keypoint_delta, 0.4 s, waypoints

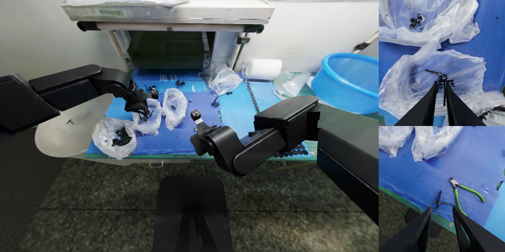R 42 402 165, -23 89 39, 86 0 50, 41. L -207 406 307, 17 98 2, 11 0 -99, 18. Base. Camera 469, 0 87 49, 100 0 0

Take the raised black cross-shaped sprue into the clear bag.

R486529504503502507516500503 L500490502500500496499500505 B500500500
